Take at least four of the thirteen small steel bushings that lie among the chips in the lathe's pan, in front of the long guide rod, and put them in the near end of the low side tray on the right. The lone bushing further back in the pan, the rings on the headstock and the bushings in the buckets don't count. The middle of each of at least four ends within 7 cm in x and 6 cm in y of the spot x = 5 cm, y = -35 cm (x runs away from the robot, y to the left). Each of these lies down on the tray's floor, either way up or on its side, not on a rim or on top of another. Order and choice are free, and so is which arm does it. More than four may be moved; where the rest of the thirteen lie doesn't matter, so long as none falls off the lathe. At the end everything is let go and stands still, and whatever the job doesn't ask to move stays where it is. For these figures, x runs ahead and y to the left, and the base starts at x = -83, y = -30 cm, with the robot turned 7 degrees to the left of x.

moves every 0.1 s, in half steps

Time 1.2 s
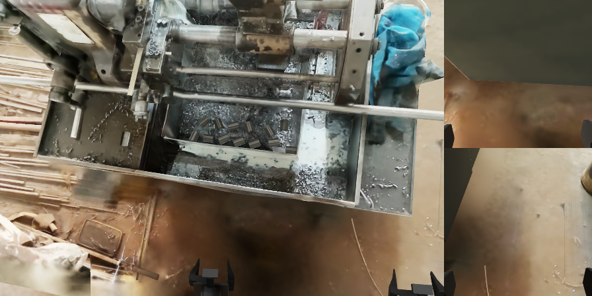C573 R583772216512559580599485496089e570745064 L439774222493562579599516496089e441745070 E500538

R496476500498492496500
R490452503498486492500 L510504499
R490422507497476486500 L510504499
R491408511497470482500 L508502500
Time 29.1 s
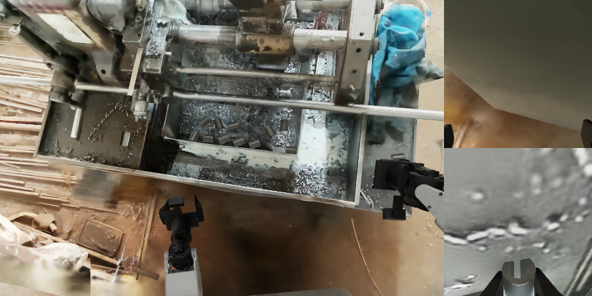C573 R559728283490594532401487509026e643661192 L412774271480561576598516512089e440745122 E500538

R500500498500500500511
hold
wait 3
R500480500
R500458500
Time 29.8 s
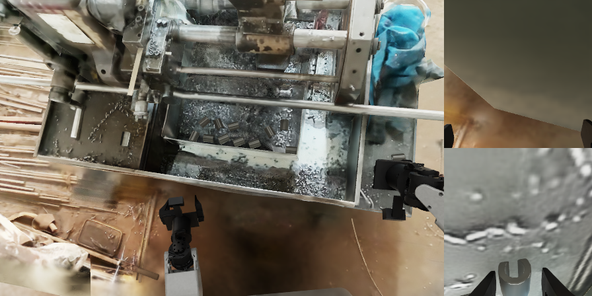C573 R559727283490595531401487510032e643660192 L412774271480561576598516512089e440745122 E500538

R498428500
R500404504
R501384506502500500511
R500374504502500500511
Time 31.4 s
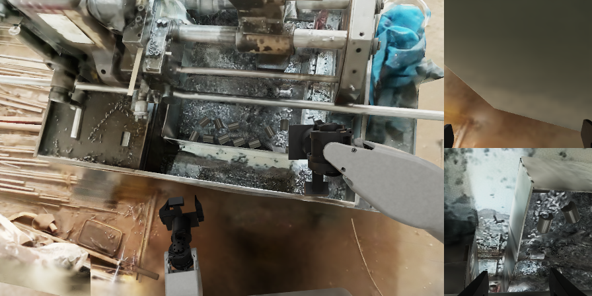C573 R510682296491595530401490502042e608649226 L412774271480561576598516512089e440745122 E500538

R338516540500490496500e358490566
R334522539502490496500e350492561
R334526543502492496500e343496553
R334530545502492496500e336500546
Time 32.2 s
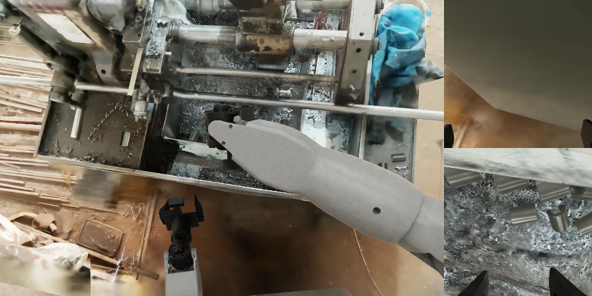C573 R469694310492595531400493497042e568650239 L412774271480561576598516512089e440745122 E500538

R479546504
R502518502
R507498507
R503490508
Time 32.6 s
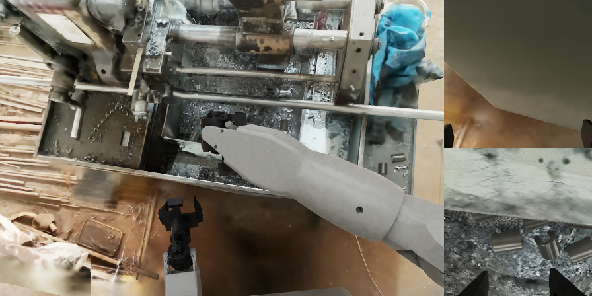C573 R466699309492595530400493495042e565653239 L411774270480561576598516513089e440745121 E500538

R503494506
R503496504
hold
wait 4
R502510502
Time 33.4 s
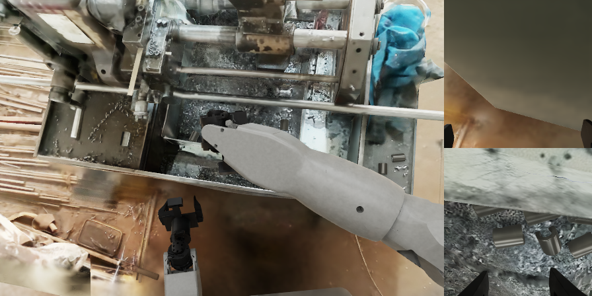C573 R466699309492595530400493495042e565653239 L411774270480561576598516513089e440745121 E500538

R503520504
R503532506
R503536508
R503544506
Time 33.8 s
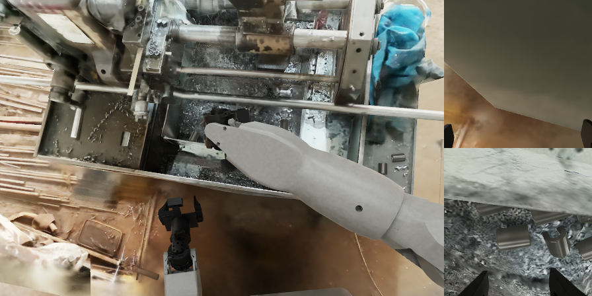C573 R468702312492595531400493496042e565654239 L411774270480561576598516513089e440745121 E500538

R499542506
R497538506
R496536503
R492530499
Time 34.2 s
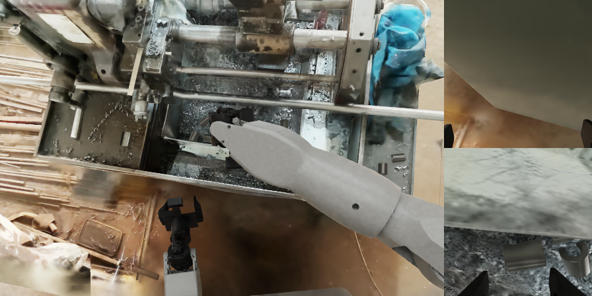C573 R469708314493595531400494497042e564657238 L411774270480561576598516513089e440745121 E500538

R492526497
R492520497
R494518497
R494512497500498502467
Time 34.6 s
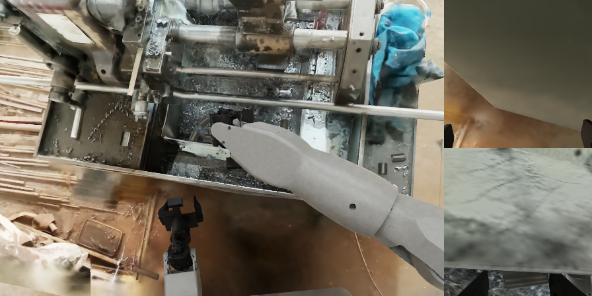C573 R468711314492595531400493496036e564658238 L411774270480561576598516513089e440745121 E500538

R495506495500498502467
R497502496500500500479
R497502496498500500480
R495502495498500502480
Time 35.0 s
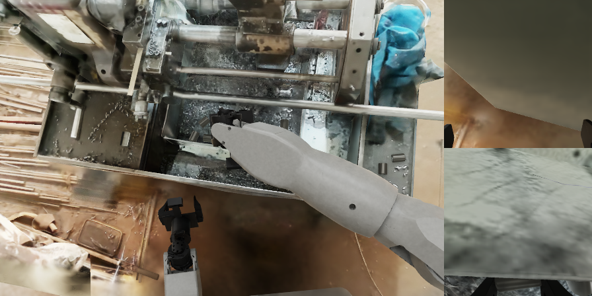C573 R468711314492595531400493496030e564658238 L411774270480561576598516513089e440745121 E500538

R496504498
R497504496
R497506496
R497504496
R496504498
R498504498
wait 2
R500484498
R502468496
R503440490
R500420484
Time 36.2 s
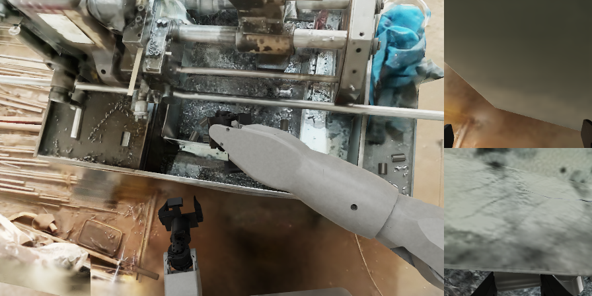C573 R467708310492596528400493495030e565656238 L411774270480561576598516513089e440745121 E500538

R508390483
R518380480
R560404469
R597430461
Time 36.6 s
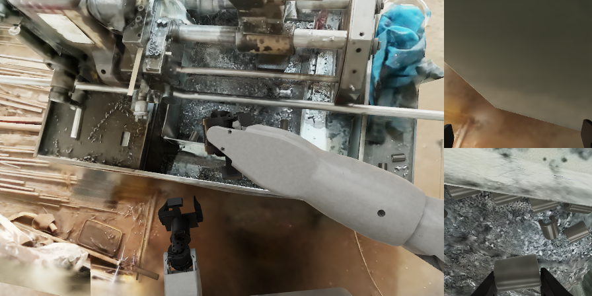C573 R471688304490595530401492494030e573649238 L411774270480561576598516513089e440745121 E500538

R634456462500500500490
R649472466e641482463
R653472464e642478455
R652468458498498498490e642476444
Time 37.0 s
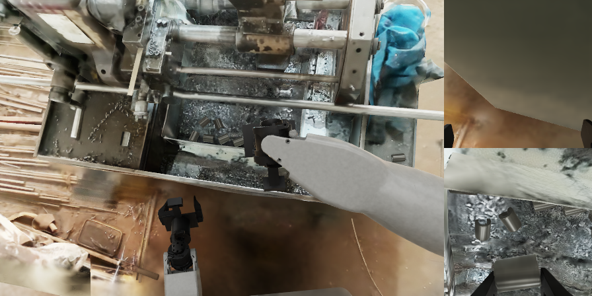C573 R494685297491596527400492494030e595646233 L411774270480561576598516513089e440745121 E500538

R656464456e641474436
R664464457498498500490e642476426
R669466454e643478414
R673468448498500500490e640478404
